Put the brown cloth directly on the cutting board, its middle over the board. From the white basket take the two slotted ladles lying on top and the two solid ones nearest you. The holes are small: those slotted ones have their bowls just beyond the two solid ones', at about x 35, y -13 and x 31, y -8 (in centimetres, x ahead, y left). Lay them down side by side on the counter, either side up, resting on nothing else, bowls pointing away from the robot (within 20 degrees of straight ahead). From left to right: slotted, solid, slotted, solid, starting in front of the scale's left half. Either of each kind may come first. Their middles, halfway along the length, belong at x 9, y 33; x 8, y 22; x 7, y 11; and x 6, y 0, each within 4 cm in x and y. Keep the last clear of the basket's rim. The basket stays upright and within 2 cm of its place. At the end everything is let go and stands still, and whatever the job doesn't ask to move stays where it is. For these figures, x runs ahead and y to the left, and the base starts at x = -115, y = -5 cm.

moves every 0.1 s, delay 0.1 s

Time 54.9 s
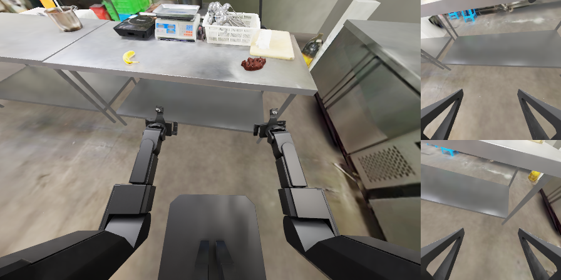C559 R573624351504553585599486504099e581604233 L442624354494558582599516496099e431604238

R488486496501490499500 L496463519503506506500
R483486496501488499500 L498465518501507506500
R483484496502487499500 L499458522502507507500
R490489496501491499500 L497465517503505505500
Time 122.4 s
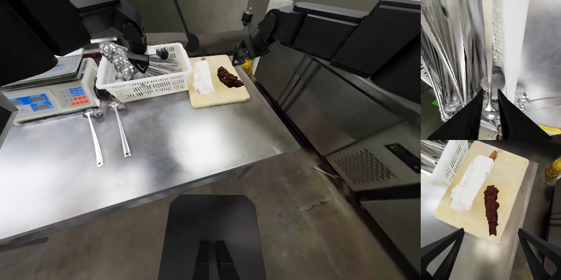C560 R532567390468582547582499558099e595516307 L422576385468592522513527405025e415509308

L498507502
L499506502
L500503502
hold
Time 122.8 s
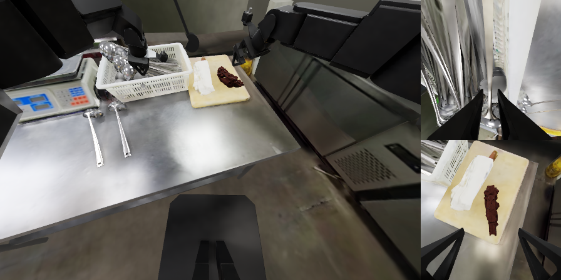C560 R532567390468582547582499558099e595516307 L421578385468592522513527405025e415510308

L500500501500499500475
L500500501500499500475
L501500500500500499487
L501500500500500499494
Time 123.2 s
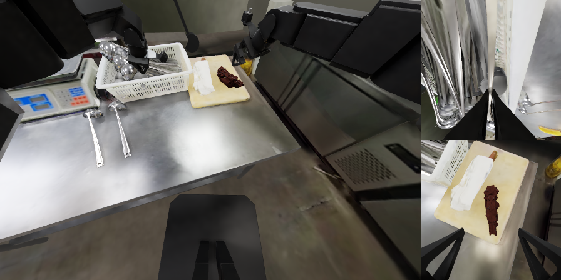C560 R532567390468582547582499558099e595516307 L421579385468592522514527405007e416510308

L501500500500500499494
L501500500500500500494
L495494496
L490488492
L484480489
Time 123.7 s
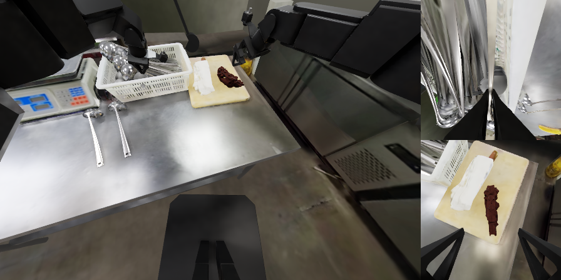C560 R532567390468582547582499558099e595516307 L421578385467592521514527405007e415510308

L474475486
L470469486
L475466487
L479465488503501498494
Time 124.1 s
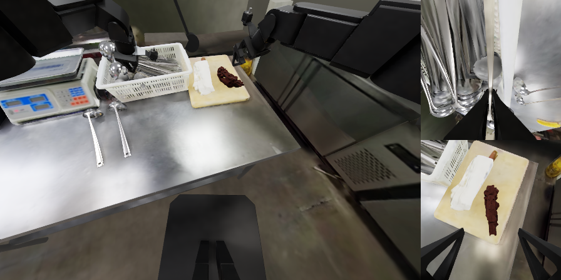C560 R532567390468582547582499558099e595516307 L412573379466592519514525404007e407507303

L480465488502501498494
L485472491506502494494
L492479496511504491494
L494483495514505488494
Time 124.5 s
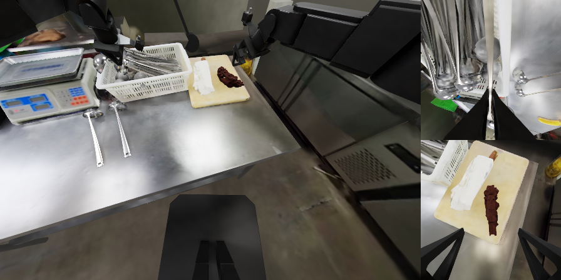C560 R532567390468582547582499558099e595516307 L407564376472593524513528405007e398503296

L495483495515505486494
L496483494515505486494
L497487493515505487494
L498488493514506487494e473514469
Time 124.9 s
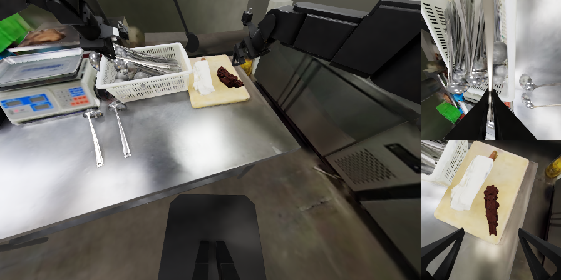C560 R532567390468582547582499558099e595516307 L405559376491589544514545412007e386505285

L497487492514506487494
L497487494513504488494
L495487493511504491494
L496489495509503492494
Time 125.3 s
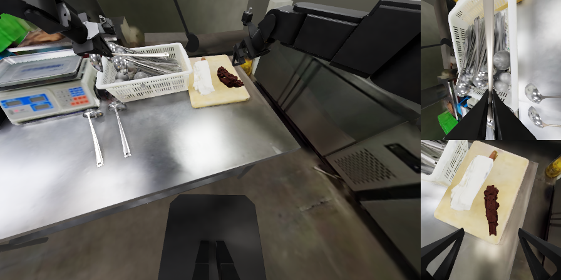C560 R532567390468582547582499558099e595516307 L405556374510580559516557419007e378509276

L496490496508502493494
L496492496505501496494
L496493496503500498494
L497492497503500498494
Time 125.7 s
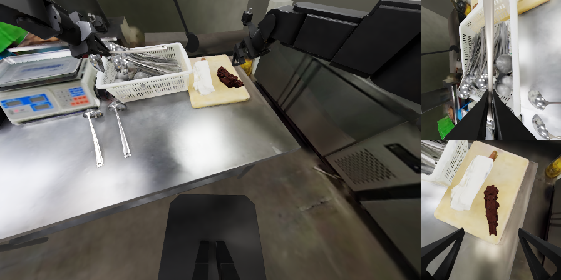C560 R532567390468582547582499558099e595516307 L405554374518575564518562423007e376511272

L497494497
L494495497
L494494497
L495494498
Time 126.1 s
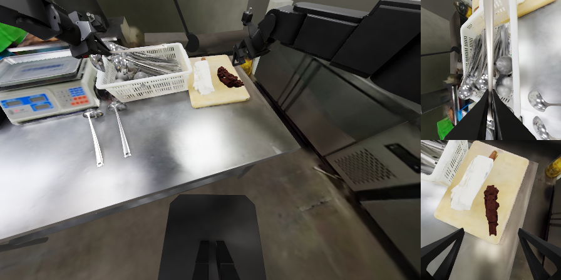C560 R532567390468582547582499558099e595516307 L406554374519574565519562424007e375511271

L495494498
L495494498
L495494498
L494495493502502502494
L494497488501504504494
L495499480501508506494
L496500477501512509494
